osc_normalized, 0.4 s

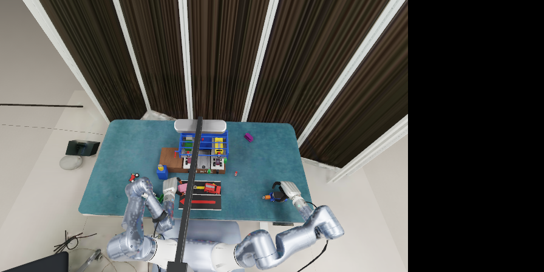R 337 -415 104, -6 74 -67, 99 11 3, 59, tips -25 88 118, -39 136 135, -34 77 77, -48 82 64, -65 80 58. L 355 119 63, 15 -55 -82, 96 27 0, 58, tips -4 90 127, 11 136 149, 13 82 72, 32 78 72, 49 80 66. Camera -93 -35 1273, 56 3 -82, 5 -100 0

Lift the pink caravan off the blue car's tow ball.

[0.041, -0.239, -0.133, -0.037, 0.017, -0.060, -0.23, 0.000, 0.000, 0.000, 0.000, 0.000, 0.000, 0.000, 0.000, 0.000, 0.000, 0.000, 0.000, 0.000, 0.000, 0.000, 0.000, 0.000, 0.000, 0.000, 0.000, 0.000, -0.24, 0.000, 0.000, 0.000, 0.000, 0.000, 0.000, 0.000, 0.000, 0.000, 0.000, 0.000, 0.000, 0.000, 0.000, 0.000]
